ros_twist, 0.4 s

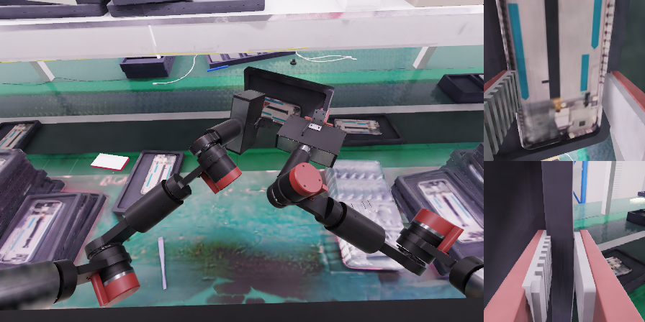R 594 -213 234, 86 -51 -4, -51 -86 0, 11. L 643 -57 209, 80 -47 -38, -32 20 -92, 43. Base. Head 0 50. Camera 106 1 628, 65 1 -76, -2 -100 -3

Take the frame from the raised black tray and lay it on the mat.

right_twist: {linear: {x: -0.037, y: 0.026, z: -0.011}, angular: {x: -0.24, y: -0.40, z: 0.01}}
right_gripper: {position: 0.004}
left_twist: {linear: {x: 0.007, y: 0.002, z: 0.015}, angular: {x: -0.01, y: -0.02, z: 0.01}}
left_gripper: {position: 0.043}
cmd_vel: {linear: {x: 0.000, y: 0.000}, angular: {z: 0.000}}
head: {pan: 0.00, tilt: 0.00}
